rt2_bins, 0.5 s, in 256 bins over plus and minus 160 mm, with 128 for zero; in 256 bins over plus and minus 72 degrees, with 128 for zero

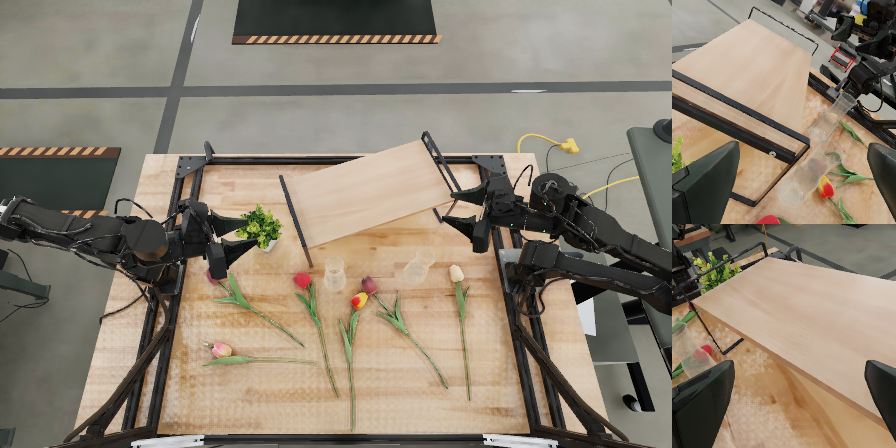R 95 -238 228, 34 87 -37, 88 -43 -20, 69. L 29 196 247, 34 -90 -29, -78 -44 45, 69. Camera -255 12 917, 41 0 -91, 0 -100 0

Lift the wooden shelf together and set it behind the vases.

0 189 111 128 95 163 98 80 163 100 124 171 170 179 81
